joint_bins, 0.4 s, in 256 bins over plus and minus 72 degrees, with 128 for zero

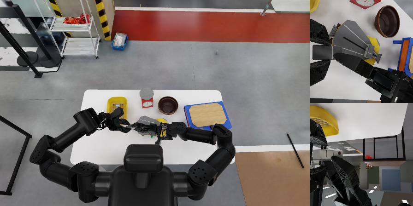R joints -71 -47 106 -108 33 -7 -16, 387 89 210, 21 96 -18, 3 17 98, 41. L joints -44 64 -41 -131 54 64 -33, 384 112 213, 14 -62 -78, -95 -30 8, 30. Camera -88 -32 1374, 49 -2 -87, 0 -100 2

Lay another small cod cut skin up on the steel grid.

125 113 129 120 126 124 131 136 127 128 125 131 121 124 122 37
